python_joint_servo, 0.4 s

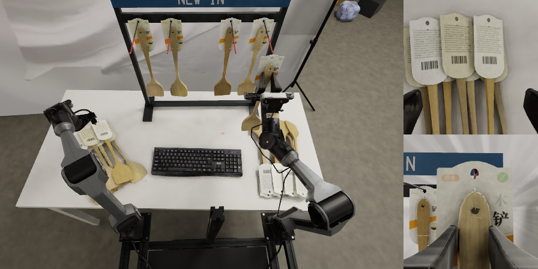R joints 15 79 -57 34 -44 -34, 411 -206 470, 93 0 36, 0 -100 0, 27. L joints 34 104 -94 -4 63 4, 370 544 206, 33 15 -93, 53 -85 5, 99. Camera -146 24 1016, 51 0 -86, 0 -100 0
right.servo_j([0.256, 1.380, -0.992, 0.595, -0.772, -0.601])
right.gripper.move(0.027)
left.servo_j([0.593, 1.822, -1.633, -0.074, 1.100, 0.065])
left.gripper.move(0.099)

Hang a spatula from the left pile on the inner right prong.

right.servo_j([0.253, 1.392, -1.023, 0.592, -0.790, -0.620])
right.gripper.move(0.000)
left.servo_j([0.594, 1.855, -1.677, -0.010, 1.086, 0.013])
left.gripper.move(0.100)
